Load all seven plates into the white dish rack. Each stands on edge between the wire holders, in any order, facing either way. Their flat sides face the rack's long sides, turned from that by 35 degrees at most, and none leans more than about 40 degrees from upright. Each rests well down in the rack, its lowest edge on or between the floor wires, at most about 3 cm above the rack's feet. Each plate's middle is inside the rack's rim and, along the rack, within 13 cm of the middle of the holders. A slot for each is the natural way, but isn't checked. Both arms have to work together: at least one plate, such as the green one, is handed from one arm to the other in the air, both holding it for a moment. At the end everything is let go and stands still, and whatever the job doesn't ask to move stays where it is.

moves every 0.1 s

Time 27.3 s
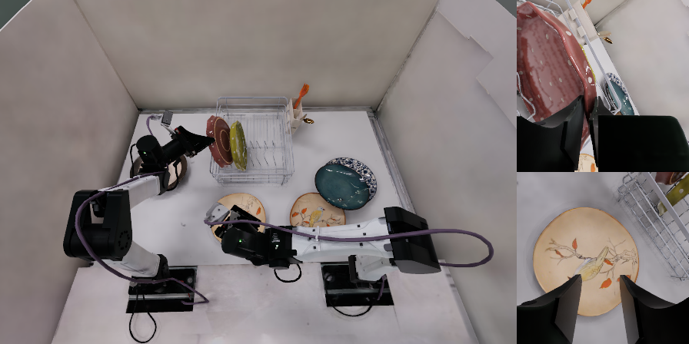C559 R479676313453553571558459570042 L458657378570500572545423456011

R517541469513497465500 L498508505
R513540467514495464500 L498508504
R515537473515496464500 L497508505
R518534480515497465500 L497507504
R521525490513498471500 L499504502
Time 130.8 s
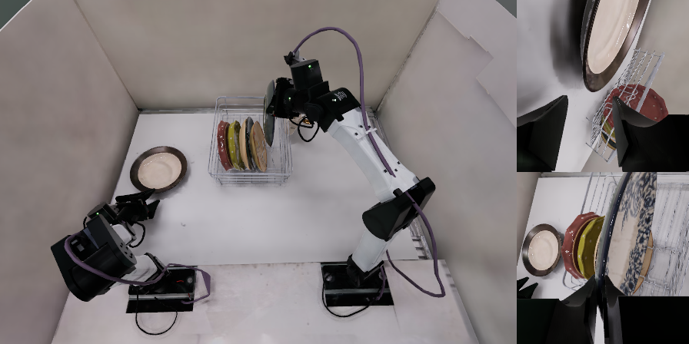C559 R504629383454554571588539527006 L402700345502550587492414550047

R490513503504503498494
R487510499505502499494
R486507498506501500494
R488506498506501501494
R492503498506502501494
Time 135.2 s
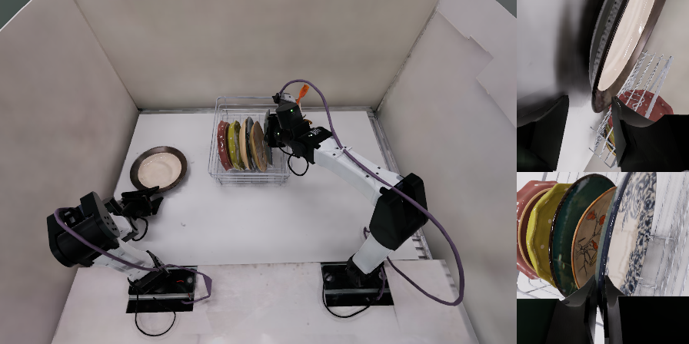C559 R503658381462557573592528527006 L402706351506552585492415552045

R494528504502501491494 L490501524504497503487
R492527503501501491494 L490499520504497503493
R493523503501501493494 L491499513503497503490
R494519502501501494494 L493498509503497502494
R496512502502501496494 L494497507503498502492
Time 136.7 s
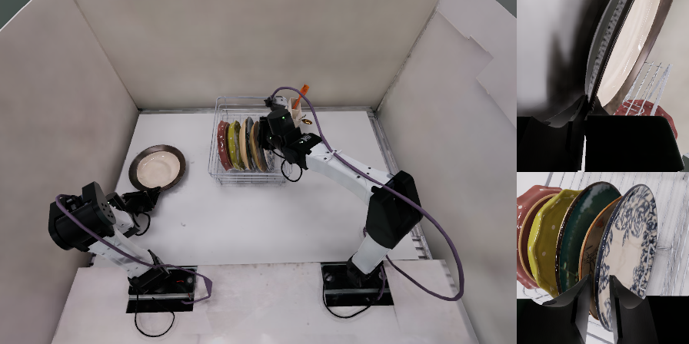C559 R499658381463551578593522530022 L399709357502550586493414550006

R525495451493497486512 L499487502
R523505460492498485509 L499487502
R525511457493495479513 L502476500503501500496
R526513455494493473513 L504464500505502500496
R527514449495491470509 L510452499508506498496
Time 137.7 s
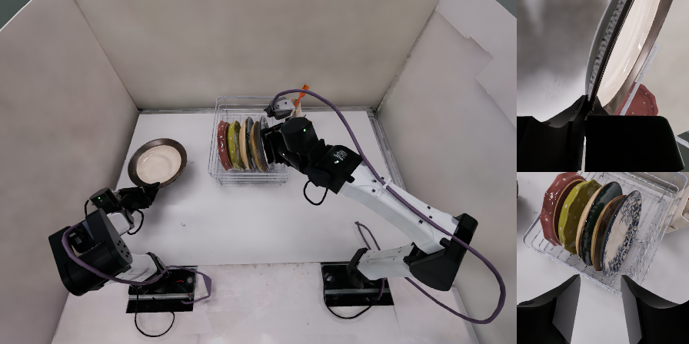C559 R506635355460545580588493548044 L405693354511549587491414550006

R527527460495496474500 L528444494515519494496
R528528460495496474500 L530444492515520494496
R529530459496496473500 L533444489515521495496
R529530451497495472500 L537441485515523495496
R528529459497496475500 L533446487515521496496
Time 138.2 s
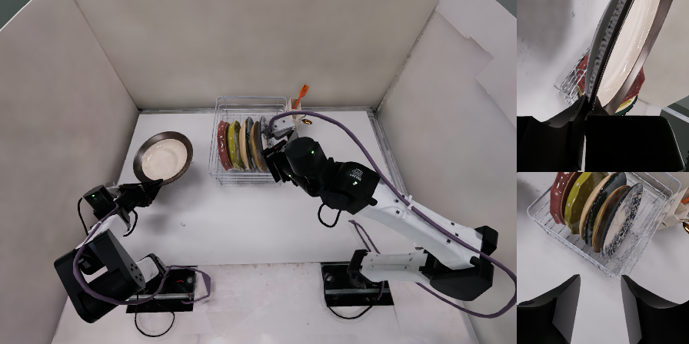C559 R509631340458545579581479555044 L413681350526542587490411545006

R530528461499497475500 L536446485515523497496
R530529462500497474500 L540449482513524497496
R528531456501495471500 L545448477512526498496
R527531465500497473500 L540453480513524498496
R530531468502498473500 L543454477513526499496
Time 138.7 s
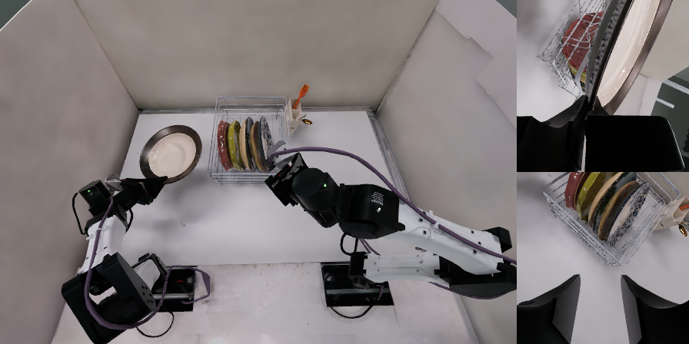C559 R511630326454543577573468561044 L421671347538537585494410542006

R531532468503498472500 L545457475511527499496
R529533461505496471500 L549456471509528499496
R528530472504498474500 L542460475510525498496
R530531476506500474500 L543461472510525498496
R531531477509499474500 L544463470508526499496
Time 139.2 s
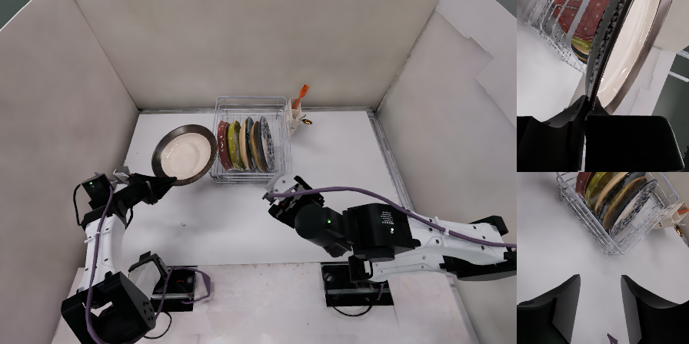C559 R513632312451544576561455565044 L433663341554537575504409542006

R529532472510497474500 L547463469507527500496
R528533470512495473500 L552462467507529501496
R529531475515496473500 L552465466506528502496
R528529482516497474500 L546471468505525501496
R526531485519496473500 L544475470503524503496
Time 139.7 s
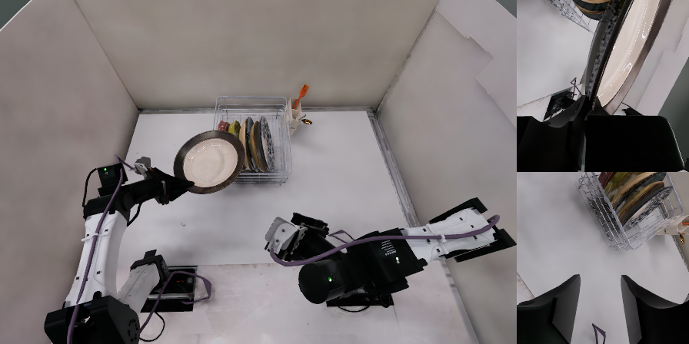C559 R515638297445544571545444570044 L450656333571541557521410539006

R524532487521495473500 L542478472501523505496
R523528492521496475500 L535480477501519505496
R520527495522495476500 L538483477500521505496
R519526498524493477500 L539487478499521507496
R518521502522495479500 L530488483500516505496
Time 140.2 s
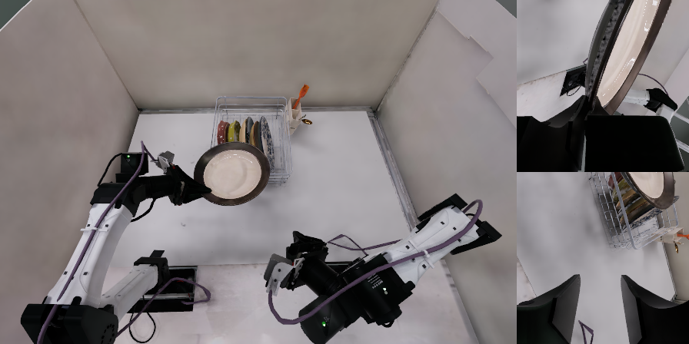C559 R516646289443544570531433567044 L462654327576551540538415537006

R517517504521496481500 L534488483499518506496
R515511508520497483500 L534488483499519507496
R515509510519498484500 L539488487498520510496
R515507511517499485500 L540489486498522509496
R514503512516501486500 L530490487499517506496
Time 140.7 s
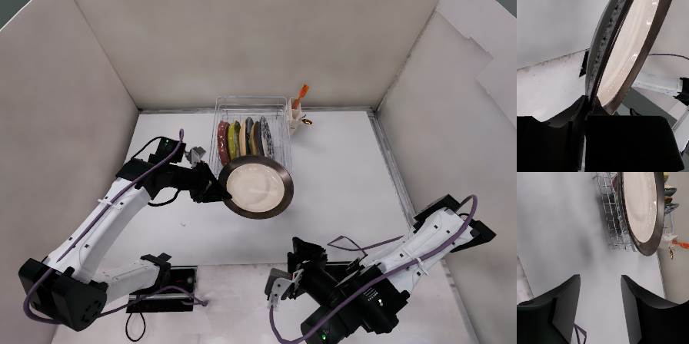C559 R516650286441543569522427565044 L476655322573566518559426531006

R514503512516501487500 L522491490499514505496
R514503512516501487500 L517491491499512503496
R514502513515501487500 L516489492500511502496
R515503513514501487500 L516488491500511500496
R515502512511501489500 L514487489500510499496
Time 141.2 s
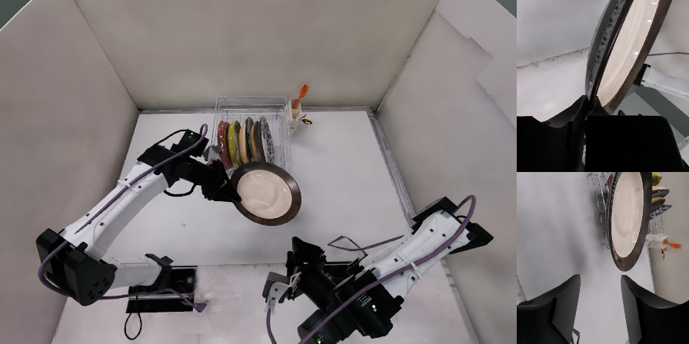C559 R516651287443540572519422559044 L483657322565576507572436526006

R514500511509501491500 L512485490500509497496
R512499508506500492500 L511486491500509497496
R509499506505500494500 L511486491499509497496
R507500504503500495500 L512486491499509497496
R504500502502500497500 L510486490499508496496
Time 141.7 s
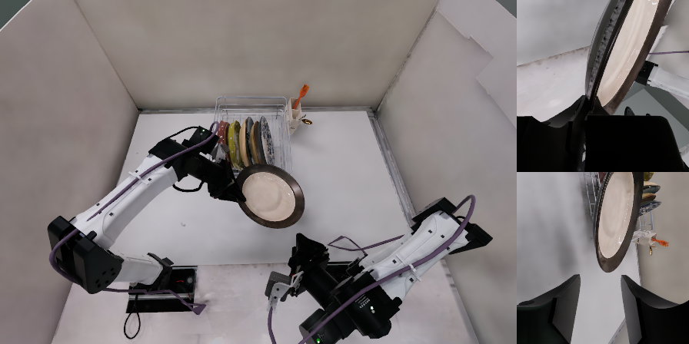C559 R519650289446539575515417554044 L486658322561579503576440523006

R502501501 L507485490500507495496
L504484490500506494496
L504483491500505493496
L504483491500505493496
L504483491500505493496
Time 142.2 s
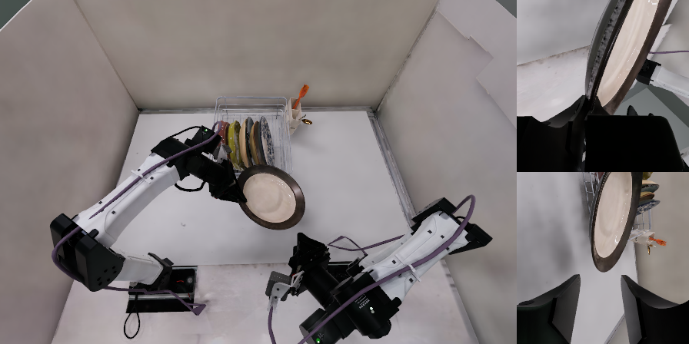C559 R520650289447539575514416553044 L486658321560580502577441522006

L504484491500505493496
L504486491499505493496
L504488491499504494496
L504490492498503494496
L503491494499502495496
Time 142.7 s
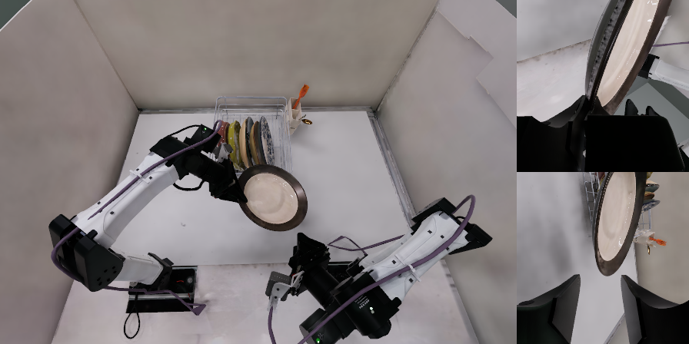C559 R520650289447539575514416553044 L487655320563578499576438519006

L502493496499501497496
L501495498
hold
hold
hold
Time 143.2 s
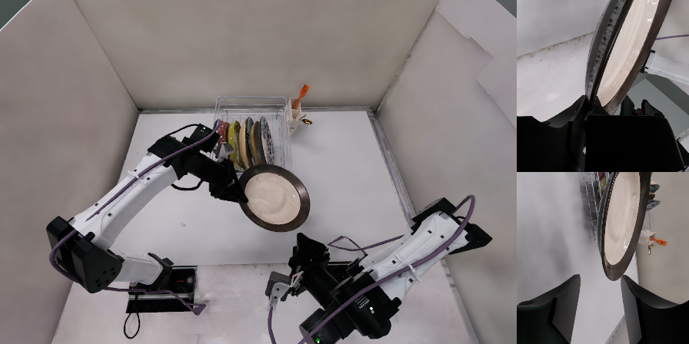C559 R520650289446539575514417553044 L488653319565576499575436519006

L500502501
L500502501
L500502501
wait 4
R498502504
R495504508
R492506513499500499500
R490505517
R488506517497499501500
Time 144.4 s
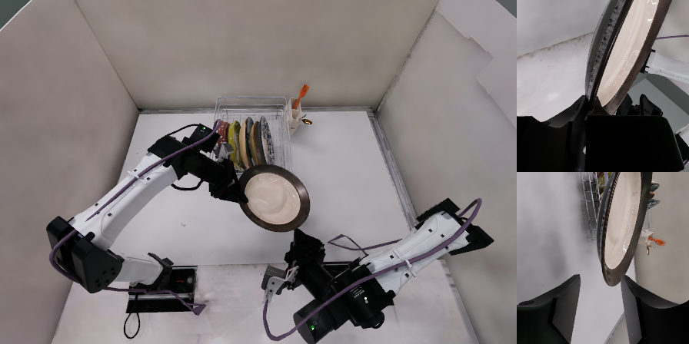C559 R518653293448538577514415551044 L488653319565576499575436519006

R486508516496497501500
R484509515496497501500
R482508515496496502500
R480507514496496502492
R480506513497495502492
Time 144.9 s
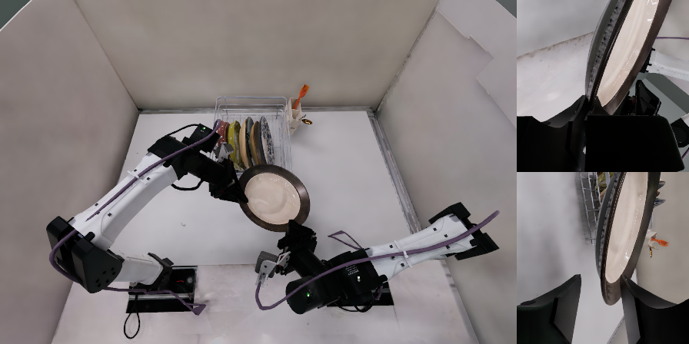C559 R516658301450540577513415552040 L488653319565576499575436519006

R481503510497495503490
R483501507497495504500
R487498503497496504492
R490496500496496505495
R492496498496497504500
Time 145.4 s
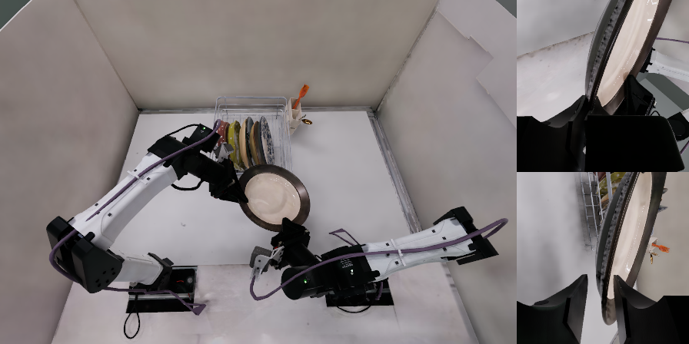C559 R513659304449540576511415552029 L488653319565576498575436519006

R494497499496497504500
R495497499497498504500
R495497499497498504500
R496497499497499503471
R497499499498499502471
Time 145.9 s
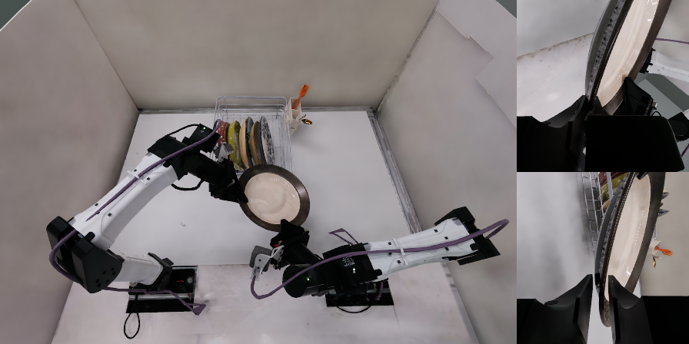C559 R512659304446540574512417554012 L488654319565576499575436519006

R498499500499500501482
R499497500500500501495
R499497500500500501495
R499497500500500501495
R499497500
R499497500
R499497500
R499497500
R499497500
R499497500
R499497500 L500500500500500499540
R499497500 L500500500500500499540
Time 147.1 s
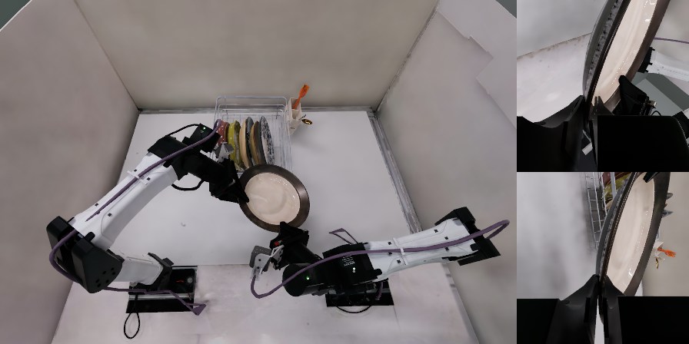C559 R511660303445542572511418556006 L489653319567575499573435519026

R499497500 L499501500500500500534
R502494503503503502495 L494507497500500504500
R502493504503503502495 L493507497500501505500
R502493504503503502495 L493507497500501505500
R502494504503503501495 L493507497500500504500
R502494504503503501495 L490503497500500504500
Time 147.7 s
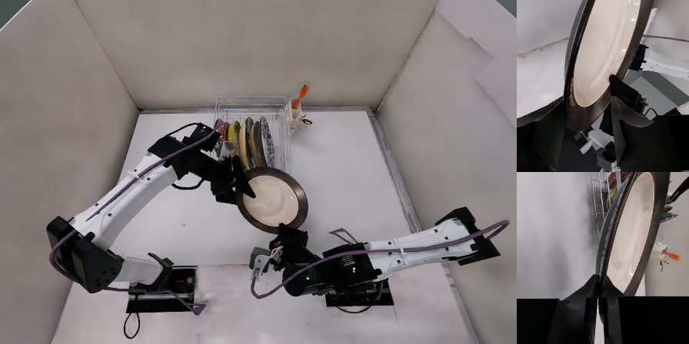C559 R511660303445543571510419558006 L489652319568573499572433519045

R502494504503503501495 L487499498500500504500
R502494504503503501495 L479488498500500504500
R501495503503502501495 L472477500
R506491504499504505495 L463474501503498503505
R511488506495505509495 L458478499503496503500
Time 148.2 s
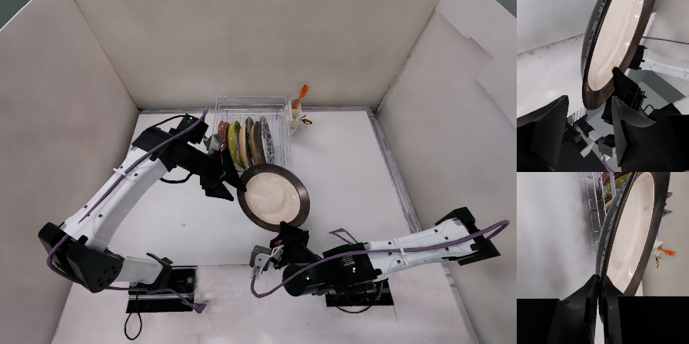C559 R512659304446541574513418556006 L482646322566575503573434520047

R517481511490507514495 L453493498503491505513
R522474516487509518495 L452502500504486506510
R518478512488507514495 L465507500504489506507
R513480512487505514495 L464516503503487507511
R508483512485502513495 L462520507504485508511
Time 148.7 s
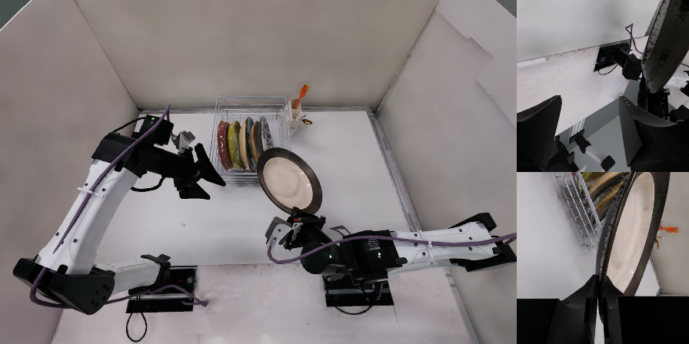C559 R520648312450536579538428558006 L467643322563576518571435527065

R503489509485499510495 L467521509502486507508
R502483513485499512495 L465518512505485508511
R496479513484497514495 L466515514508486507510
R491481511484495514495 L468517514507486507507
R489478515484495516495 L465517515507485507511
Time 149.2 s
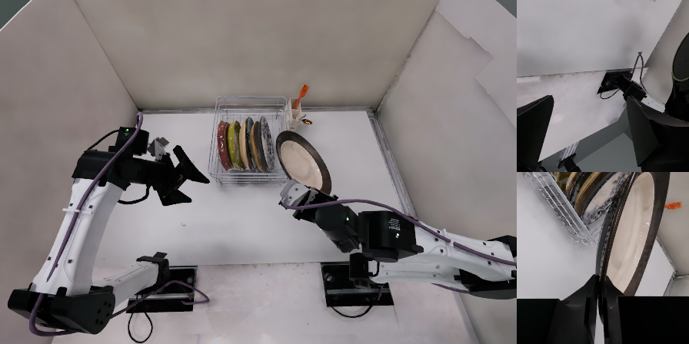C559 R526641321457539581555440558006 L455647324553578533569437537078

R483478516484494517495 L467515515507486507510
R478479515485492517495 L467516516507486507508
R475476518485492519495 L472514514506488506500
R472473519486491521495 L479512512505492505500
R470471518486490523495 L484510510504494505500
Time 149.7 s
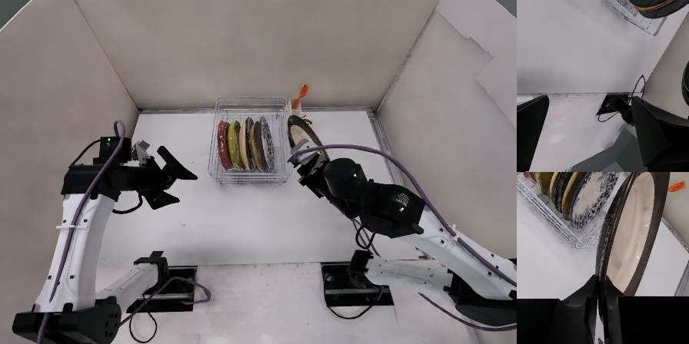C559 R529633335462546580570457558006 L445650327543577547565438544088

R469469522487491524495 L488509509502496504500
R467468523488491526495 L492509507501498504500
R466469520489491525495 L494508506501499503500
R466468524490492527495 L495508506
R466467526489493528495 L495508506
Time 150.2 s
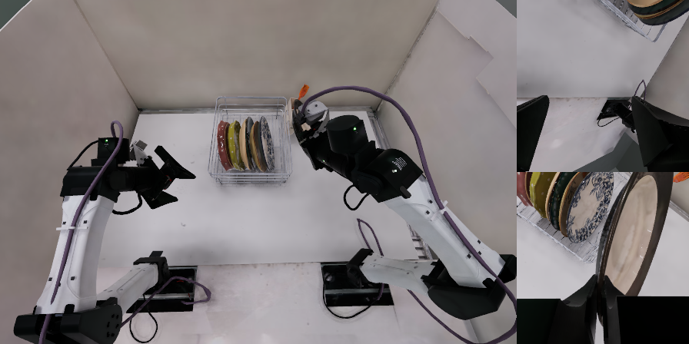C559 R528627348462552577581478554005 L444650328541577549565438544088

R468469522491492526495 L495508505
R467470525491493527495 L496507504
R466471526491493529495 L497504503
R467473518493492526495 L498502503
R468475523492494528496 L499501502
